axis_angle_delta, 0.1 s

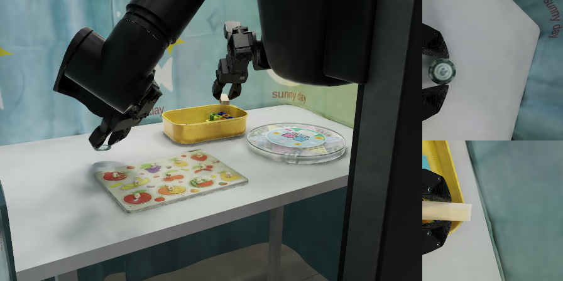R 535 -104 95, 64 -20 -74, -35 -93 -6, 27. L 437 324 49, 65 20 -73, 29 -96 0, 40. Camera -656 650 465, 81 -48 -34, -51 -86 0

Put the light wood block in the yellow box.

right position: -0.6 3.4 0.2; rotation: -0.08 0.06 0.99 6.1; gripper: 1.5
left position: 0.0 0.0 0.0; rotation: -0.16 -0.97 0.17 0.1; gripper: 2.7
